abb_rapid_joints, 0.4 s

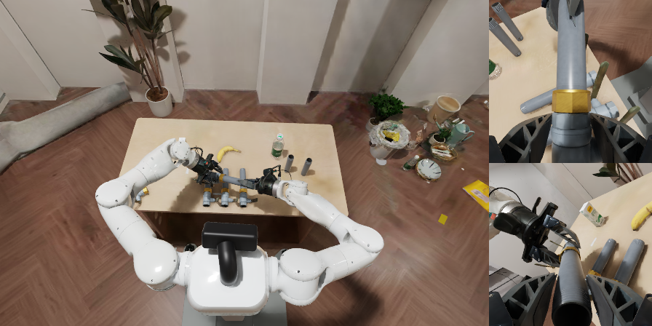R joints -39 -29 15 -105 108 20 15, 427 -16 199, 32 90 -28, 53 -42 -73, 33. L joints 4 -41 12 -79 -39 -6 -61, 465 98 162, -4 -66 -75, -94 28 -20, 40. Camera -153 -35 1273, 54 1 -84, 6 -100 2
T_ROB_R: MoveAbsJ [-38.8,-28.8,15.3,-105.1,107.6,19.7,15.2], vmax, fine, tool0;
T_ROB_R: g_MoveTo 32.8;
T_ROB_L: MoveAbsJ [3.5,-41.4,11.9,-78.9,-39.3,-6.5,-60.7], vmax, fine, tool0;
T_ROB_L: g_MoveTo 40.0;

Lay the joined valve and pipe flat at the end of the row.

T_ROB_R: MoveAbsJ [-40.4,-29.9,16.9,-104.2,141.9,25.5,0.9], vmax, fine, tool0;
T_ROB_R: g_MoveTo 17.4;
T_ROB_L: MoveAbsJ [3.5,-41.3,11.9,-78.8,-39.3,-6.4,-60.8], vmax, fine, tool0;
T_ROB_L: g_MoveTo 22.0;
